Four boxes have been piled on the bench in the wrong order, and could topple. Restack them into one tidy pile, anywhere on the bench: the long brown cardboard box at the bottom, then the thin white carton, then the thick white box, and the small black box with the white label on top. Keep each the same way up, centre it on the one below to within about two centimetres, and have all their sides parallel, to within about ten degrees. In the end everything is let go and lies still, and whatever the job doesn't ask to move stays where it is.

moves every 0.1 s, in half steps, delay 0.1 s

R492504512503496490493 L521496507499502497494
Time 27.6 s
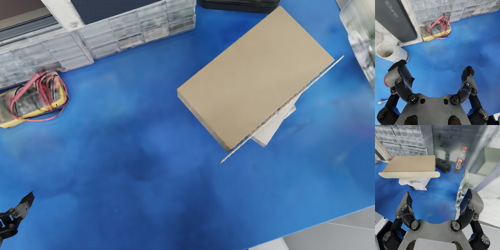C577 R603649292438525575577500564121e626632168 L408679255496560580600500505120e453665142

R484508524504492480493 L542494513498502493494
R475508532507490477487 L558488521497504491487
R474508534508490475491 L566486523497506489490
R474506536507488477486e535486541 L567484526499506489486
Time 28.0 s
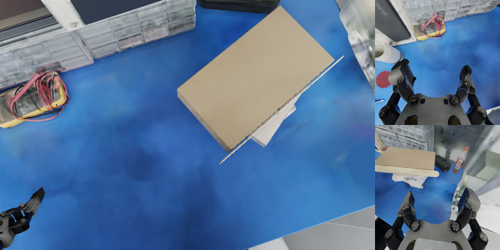C577 R600651296439532573573487567109e629633173 L416678258500562578600495504109e454666144

R472506535507486477491e539478542 L565488527497504489491
R475514532506486475486 L564490529497504489486
R477512533505488477491 L563490533497506489490e479506519
R474508534507486477486 L563492533497506489486e471504518
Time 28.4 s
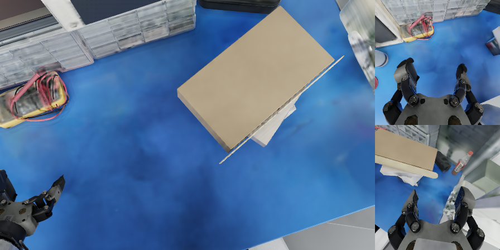C577 R595653303439539569563472572093e635631181 L429676263507564577599487502093e454668148

R474510536507486477491e530480552 L563492533497506491491
R476510536507486479486e531474554 L566492532497506491486
R475514532505484477491 L569488533497504489490
R477512533505484477486 L570486531497504489486e472504529
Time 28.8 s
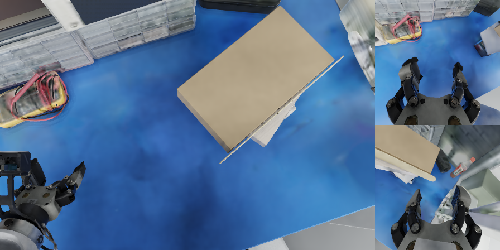C577 R590655310439546565550458576077e641628192 L441676269514565574598479499076e450669153

R476510534507484479491 L572484530497506489490e462502528
R476510536507482479486 L572484523497506491486
R476510536507482479491e518470562 L573484521497504491490
R474508534507482479486e515466564 L574480517497504489486e481504538
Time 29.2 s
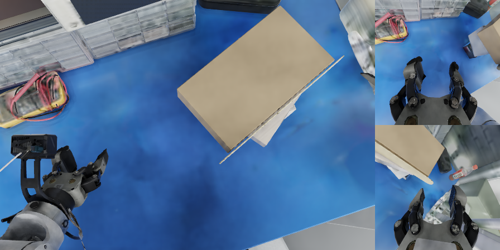C577 R586658317439552560533448579060e645625204 L455673274521566572596472498060e447670160

R477512533505482478490 L575478516495506488491e471500537
R476512534506482481486 L572480512497506491486
R476512534506480481491 L572480512497504489490
R476512534506480481487 L574482511495504488486e482500543
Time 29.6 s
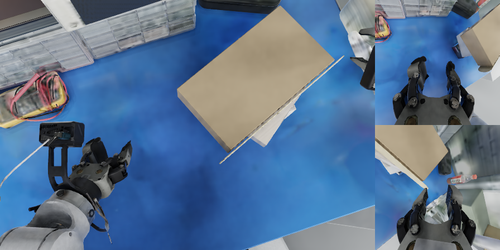C577 R581660324440559554514441579044e646619216 L469669277528566569593464497043e445671167

R476510536506480481491 L572482512495504488491e470496547
R476512534506480481486 L567484513497506491486
R478512535505480483490 L568486516495506490490
R478512535505478483486 L569486520495504490486e492496556
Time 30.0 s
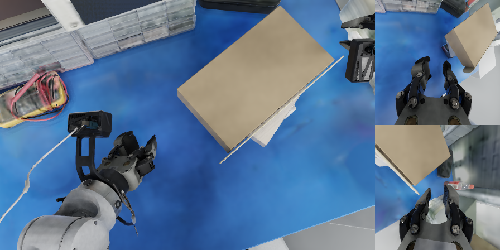C577 R576662331440564548494436577028e646614229 L483666279535566566590456497027e443671176

R479512533504480482490 L567486521495504488491e482492555
R487508521501488490494 L538494512497502495494
R488508517502490492492 L532494512499502496492
R489510520503488490493 L538494512497502495493e492492533
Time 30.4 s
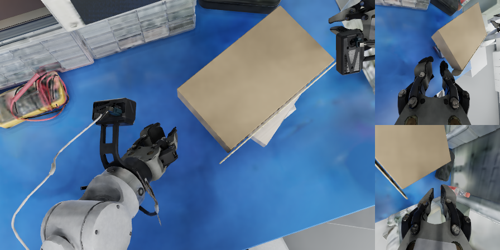C577 R572663337441568543479435573015e643610239 L494664282541566564586450497014e442671185

R488508519503488490500 L538494512496502494500e486490536
R493506515502492492500 L526496510
R494506513502492494491 L520496509499500496493
R494506513501492496491 L519496506499500496493
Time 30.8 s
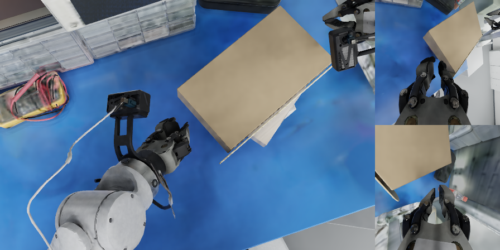C577 R570664340442571540470435570005e641607244 L500663284543565562585447497005e441670190

R494506511501494496500 L517498505e491494516
R496506507501496496500 L515498505499502497500e484492516
R496504507501496496500 L509498505
R496504507501496496500 L509500505
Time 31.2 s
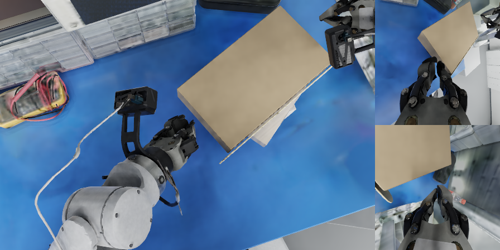C577 R569665342442572538465436568000e639606248 L503662285545565561583445497000e441669192

R496502507501496496500 L511498504499500497500
R498504508501494498500 L511498504
R499502504 L508498502
R501504503 Le492496506
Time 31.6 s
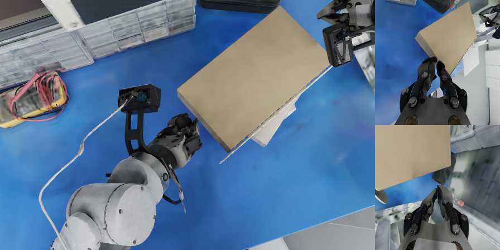C577 R568665343442572537462436566000e638605250 L505662286546565561583444497000e442669194

Le491496503
hold
hold
hold
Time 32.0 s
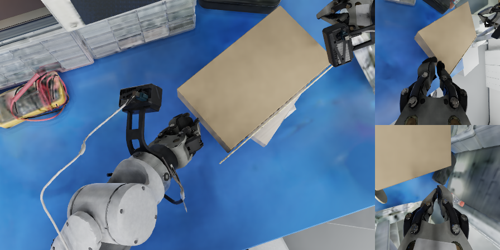C577 R568666343442573537462436566000e638605250 L505662286546564561583444497000e441669194

R499520497 L503522503
R496540494 L506540506
R491558489 L513558504
R486562485 L515564507
R483542482 L518544508
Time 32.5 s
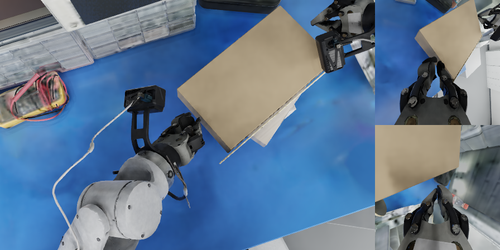C577 R567673343442572537462435566000e637606251 L507669288546564562583444497000e443670191

R483522482 L520522511
R481504486 L516502509
R483502486 L511498506
R480500483 L510496503
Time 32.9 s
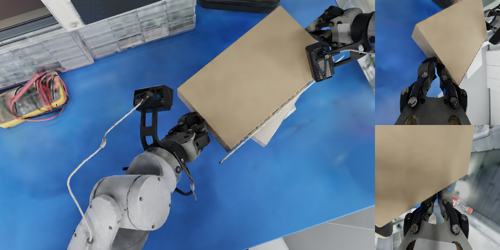C577 R565678341443573538462436566000e637606251 L509674289546565561583444497000e445670190

R475500479 L512494502
R475486479 L512482502
R475474479 L513470500
R473460481497494503500 L512454502
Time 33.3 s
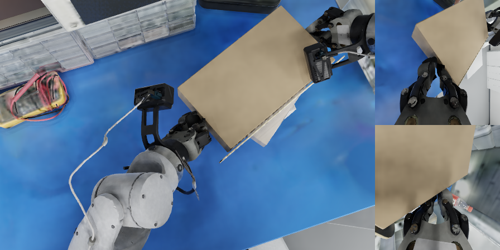C577 R565677340445574539462436567000e638606250 L509673290545566560583445499000e445670192

R472452483499494504500 L510446501
R472466483498494506500 L510460501e510498516
R472484483498494506500 L510478501e513502506
R473494481496494505500 L511488499
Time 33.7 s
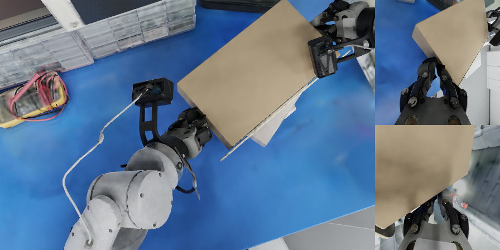C577 R565671341445573540463436567000e638606249 L509667290545566561583445499000e445669196

R473496479496492505500 L511490499
R473496479496492505500 L511490499
R473496481496492505500 L511490499
R473496481496492505500 L511490499
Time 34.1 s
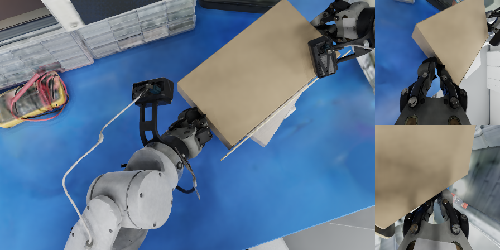C577 R565671341445573540463436567000e638606249 L509667290545566561583445499000e446669196

R473496481496492505500 L511490499
R473496481497494503500 L511490499
R473496481497494503500 L511490499
R471496480496492505500 L511490499
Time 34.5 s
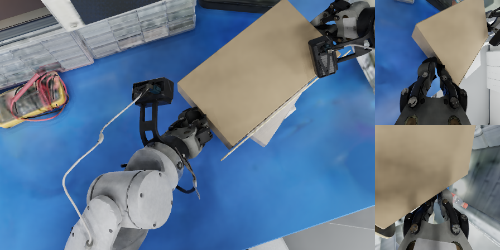C577 R565671341445574540463436567000e638606249 L509667290545566561583445499000e446669196

R471494480496492505500 L511490499
R471494480498492506500 L511490499
R471496480499492504500 L511490499
R471496478497492503500 L511490499
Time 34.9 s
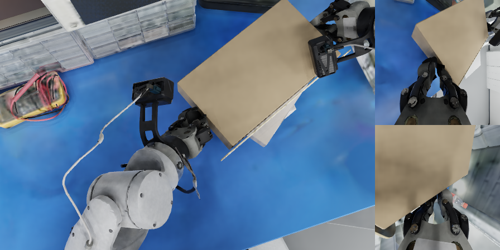C577 R565671341445573540463435567000e638606249 L509667290545566561583445499000e446669196

R471496478496492505500 L509490499
R471496478496492505500 L509490499
R471496478496492505500 L511490499
R455496469496494505500 L488492492
R438496459496496505500 L467492485503506499500
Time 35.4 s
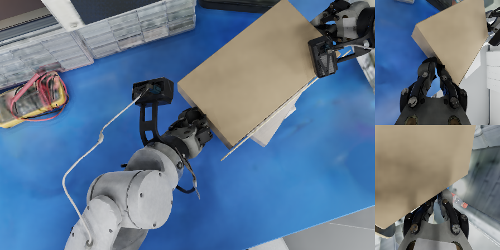C577 R564671340445573540463436567000e638606249 L509667290545566561583444498000e445669195

R422498448496496505500 L448494479503508499500
R417498444496498505500 L442494477503508499500
R413498443497498503500 L438496478501506498500
R413498443497496503500 L438496478501506498500e438484465
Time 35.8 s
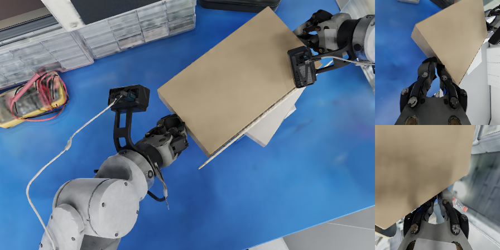C577 R555671335447573543466436569000e638606250 L498667286548565559583444494000e438669189

R414498441499496504500 L438496478503506499500e432478463
R415498439497496503500 L435494479504506501500
R415498437497496503500 L435494479503506499500
R415498439496496505500 L438494478503508499500
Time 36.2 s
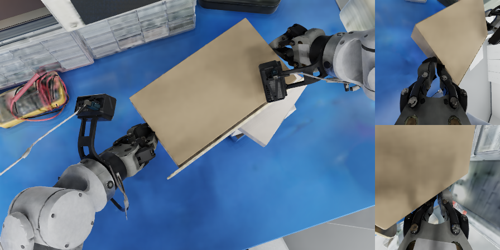C577 R543671328449573545469435570000e635605253 L484667281550566557583444491000e427665181

R416500440496496505500 L438496478503508499500e446470460
R416498440497496503500 L440498479501506498500e442464458
R417498438497496503500 L436500477500506500500
R417498438497496503500 L438498478503506499500
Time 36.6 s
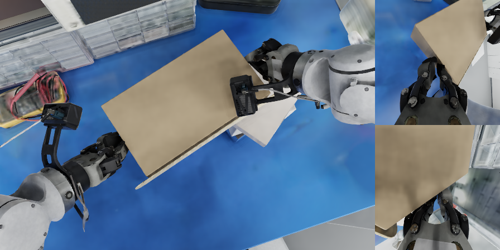C577 R531672321450573547473435571000e630604260 L470667277553565554582444487000e418660173

R417498438497496503500 L438498478503506499500
R418498440497496501500 L440500479501506498500e460460462
R418498440497496501500e440476548 L440500479501506498500e453452464
R419496438499496504500e435474546 L438500478500508500500
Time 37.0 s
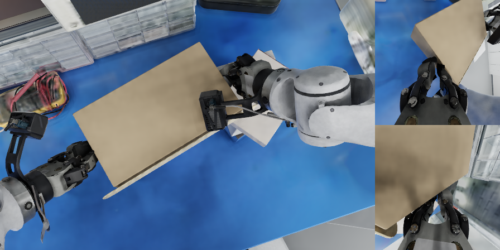C577 R519672314453573549476436573000e622602268 L456668272555565552582444484000e413654166

R421496439499496502500 L440498477501508498500
R420496441499496502500 L442498477501506496500
R420496443499496504500 L442498479501506496500e469454471
R420496443499496504500 L442498479501508498500e464446474
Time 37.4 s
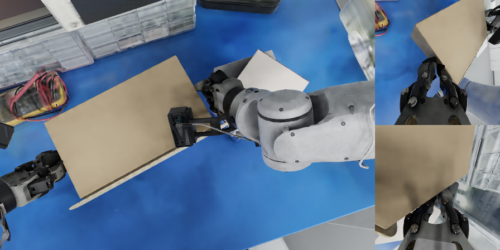C577 R507673307455573551479436574000e608598277 L442668268557566550581445480000e408648160

R419502445499496504500e410482532 L442506479501508498500
R420508449499498504500e403482528 L445514480501506496500
R429524454 L456528482501506496500e484470484
R436538458501496503500 L465540485501506496500e483468486
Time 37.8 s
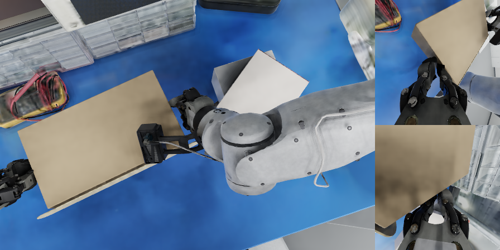C577 R495675299457573552482436575000e592597282 L428671264558566547580445477000e403641157

R451552463 L481554488501506496500
R461560471499494504500e435508506 L494562492501504496500
R473564479499494504500e444502503 L507566498
R480562485501492503500 L516564501502502494500e511518506
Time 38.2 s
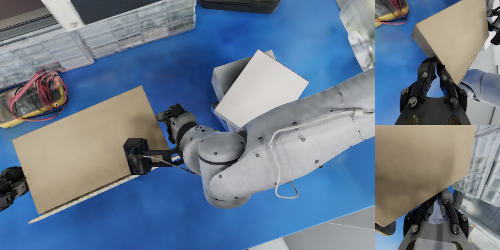C577 R489688295457574553483436575000e579601285 L422684261559567546581446476000e402639156

R481564486499494504500 L520564504502502494500e512522508
R480566483499494504500e454522500 L518564504502502494500
R480564483499494504500e448516498 L519562506502502494500
R480556485501492503500 L519554506504502495500
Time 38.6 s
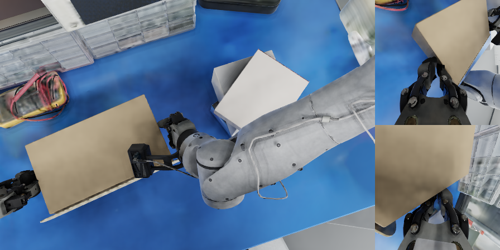C577 R489702295458574553483436575000e572606285 L421698261559567545581446476000e405644157

R481536486501494504500 L521532507504502493500
R480528485499494504500 L519524506504502493500
R477524486499494504500e462498494 L518524510504502495500
R478524484499494504500e456494494 L518522508
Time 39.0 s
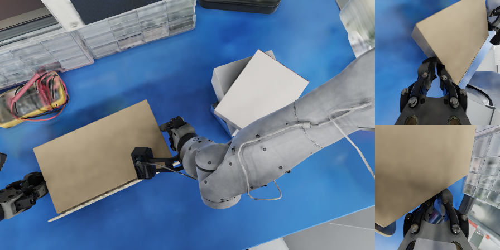C577 R489711295458574553482436575000e567610284 L422708261559567545580445476000e407647159

R476514488501492504500 L518514508504502495500
R476508488500492506500 L518508508506502496500
R478508484500494506500 L518506508506502496500
R478506484500494506500e470492495 L518504508504502495500
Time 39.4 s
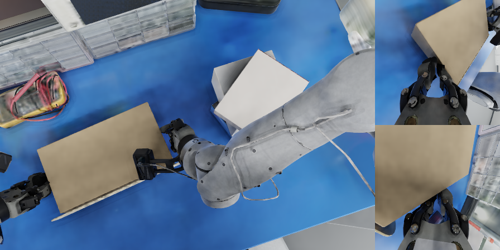C577 R489716295458574553482436575000e563610284 L422712261559567545580445476000e409649160

R478504484499494504500e466486493 L518504508
R476498488501492504500 L518502508503502497500
R476500488500494506500 L518502508503502497500
R477502486500494506500 L520502509504502495500
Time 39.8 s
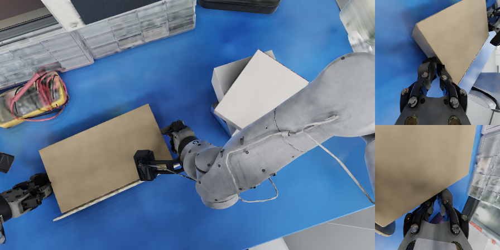C577 R489718295458574553482436575000e559609283 L422715261559567545580445477000e409650161

R477498486499494504500e477492495 L518498508506502496500
R477494486499494504500e477488495 L518494508506502496500
R477492486501492504500 L518492508504502495500
R477492486500492506500 L518492508504502495500
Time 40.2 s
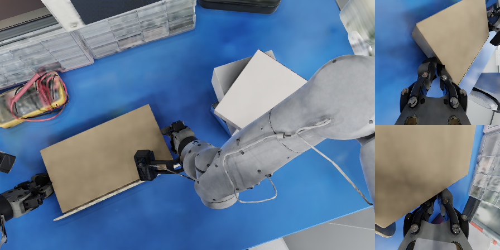C577 R489720295458574553482436575000e557609282 L422716261559567545580445476000e410651161

R477492486498494506500 L518492508504502495500
R477492486499494504500 L519492506504502495500
R477492486499494504500 L519492506504502495500
R477492486498494506500 L519492506504502495500
R477492486498494506500 L519492506504502495500
R487494494498494506500 L508494502504502495500
R499496502499494504500 L496496499504502495500
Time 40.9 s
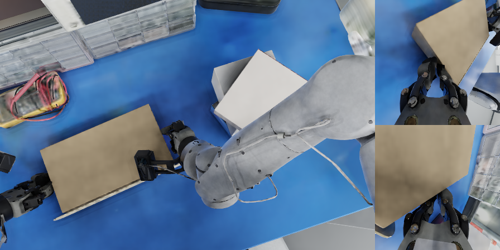C577 R489720295457573553482436575000e557608282 L422716261559566546580445476000e410651161

R515484507 L483486495
R529470514 L470474488
R522450511 L475456492
R508434507e511436497 L491446495
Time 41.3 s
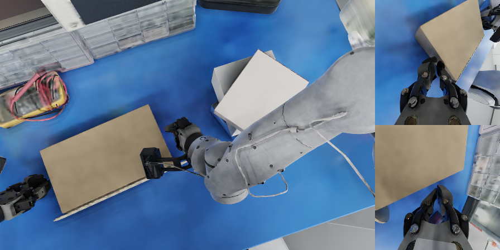C577 R492716297455573551481436574000e561604283 L418712260561564546578443475000e408649161

R497424501e510432495 L506440502
R497424503 L511442504
R497426501 L522446511498502499500
R497424501 L527448515
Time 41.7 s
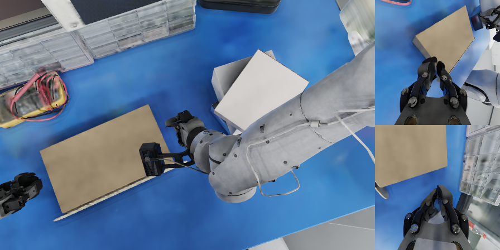C577 R493702297455573551481436575000e565592282 L419700260561565546579443475000e405644158

R497424501 L537454522498502499500
R497424501 L542462526497504497500
R501424503499502504500 L550472529
R502424501498504506500 L553480532499502497500
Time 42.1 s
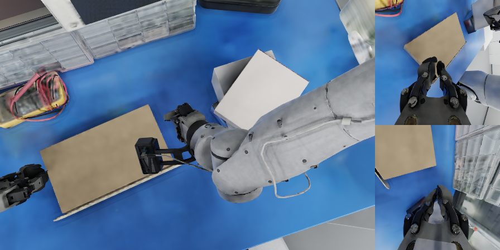C577 R493688297455573551481437575000e571582280 L426693265562565544577441476000e404643161

R512428502494512511500 L557486533497502497500
R520430498491516516500 L557488533497502497500
R530448497486522519500e583502495 L557488533497502497500
R534466498483526522500e583520497 L555488532497504495500e501508536
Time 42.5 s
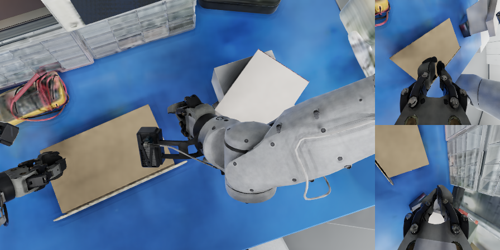C577 R496675297454573551493440579000e582576278 L436690271564565541576439478000e405647166

R537484495480528523500 L555488532497504495500e500506540
R536494493482526524500 L552490534497502497500
R536498493480526523500 L554490534497502497500
R538500493480526523500 L555488532497502497500
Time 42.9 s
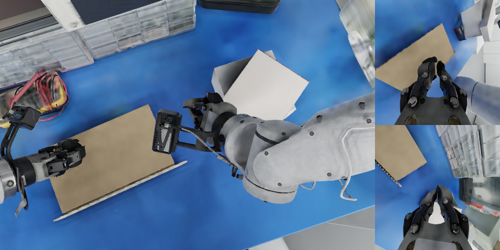C577 R503671296452572551518451585000e597581277 L447689277566564539574437479000e406649174

R537498495480528523500 L555488532495502496500
R538500493480526523500 L555488532495502496500
R535498495480526523500 L555490532497502495500e507504542
R537500495479526520500 L553490532497502495500e507502542
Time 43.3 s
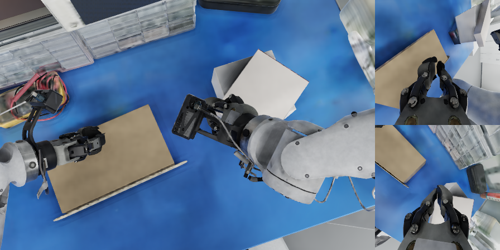C577 R511671295451571550541468585000e611589273 L458687284568564536573434480000e409652182

R536498499481526521500 L551492531
R535500501480528523500 L553490532497502497500
R535502503480528523500 L555490532495502496500
R534502507480526523500 L552490534495502496500
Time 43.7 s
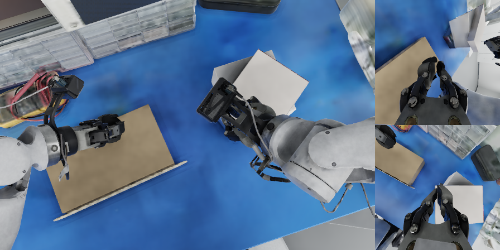C577 R518671295449570550561488579000e623597266 L468685290570563534571432482000e412653191

R533502508480526523500 L555490532
R534504511478526522500 L553490532497502497500
R535504509478526522500 L553490532496502494500e517494545
R539502510481528521500 L552490534495500496500e517492545
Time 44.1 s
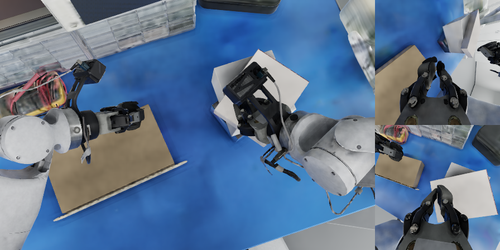C577 R524672296447570548574511566000e633604257 L479684296572562531569429483000e417654200

R539502508481526521500 L553492532496500499500
R540502506481526521500 L555490532497502497500
R542500505479526520500 L553490532496502494500
R543500503478526522500 L551490531495502496500
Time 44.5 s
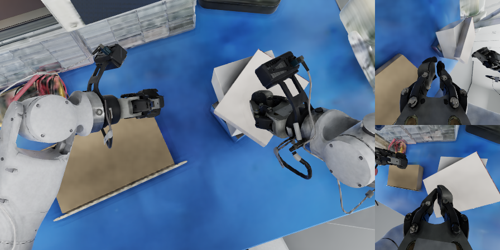C577 R532673298446569548582531548000e640608246 L489682303573562529567427485000e422653208

R543498503480526523500 L551492531497502497500
R545498504481528521500 L553490532497500497500
R546498500479526520500 L553492532495500496500
R543494497479526520500 L553490532
